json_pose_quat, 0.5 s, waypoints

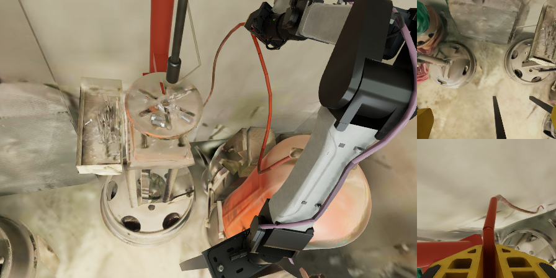R 486 -461 106, 75 -2 -66, -43 -77 -47, 9. L 280 278 316, 47 2 -88, 2 -100 -1, 94. Camera 48 -12 567, 33 -36 -87, -42 -88 21
{"right": {"position": [0.486, -0.461, 0.106], "rotation": [0.131, -0.856, 0.313, -0.390], "gripper": 0.009}, "left": {"position": [0.280, 0.278, 0.316], "rotation": [0.006, -0.970, -0.009, -0.241], "gripper": 0.094}}

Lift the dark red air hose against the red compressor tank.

{"right": {"position": [0.450, -0.428, 0.034], "rotation": [0.062, -0.899, 0.316, -0.296], "gripper": 0.000}}
